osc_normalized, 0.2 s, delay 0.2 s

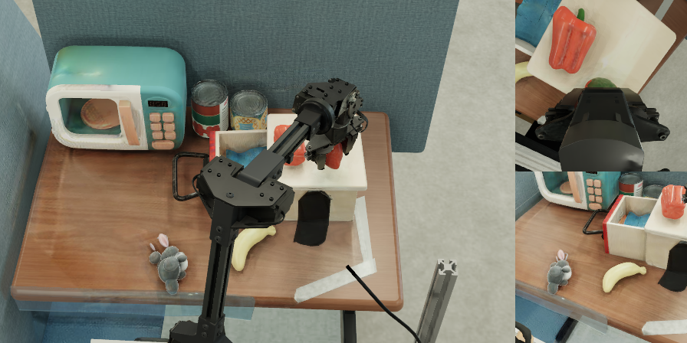R 344 -151 144, 14 0 -99, 61 -79 8, 38. Camera -504 -103 1129, 63 5 -77, 8 -100 0

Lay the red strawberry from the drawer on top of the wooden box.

[-0.002, -0.003, -0.035, -0.012, 0.002, -0.008, -0.17]
